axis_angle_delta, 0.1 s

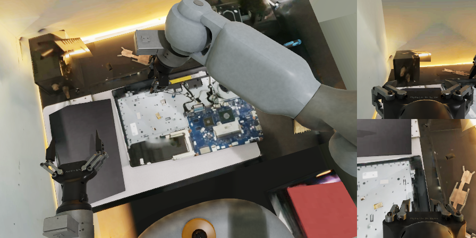R 635 -3 19, 6 34 -94, 99 -17 0, 43. L 538 207 106, 95 -13 -27, -14 -99 -2, 102. Camera 346 3 749, 22 -7 -97, -31 -95 -1

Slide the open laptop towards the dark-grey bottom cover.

right position: 0.0 0.0 0.0; rotation: 0.93 -0.11 -0.36 0.1; gripper: 0.0
